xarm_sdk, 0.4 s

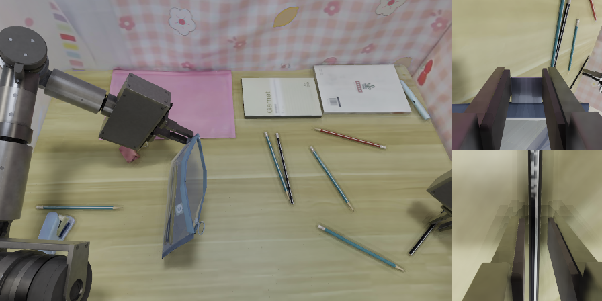R 341 -389 25, 0 0 -100, -79 -61 0, 12. L 533 148 85, -7 -81 -58, 15 -58 80, 17. Camera 212 81 586, 49 -4 -87, -4 -100 2
right.set_servo_cartesian([340.7, -389.3, 24.7, 179.9, -0.1, -52.6])
right.set_gripper_position(125)
left.set_servo_cartesian([533.1, 147.8, 84.8, 126.0, 9.6, 1.6])
left.set_gripper_position(176)

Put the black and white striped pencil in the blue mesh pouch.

right.set_servo_cartesian([341.0, -389.0, 21.6, 179.9, -0.1, -52.3])
right.set_gripper_position(118)
left.set_servo_cartesian([533.2, 147.9, 84.7, 125.9, 9.5, 1.5])
left.set_gripper_position(0)
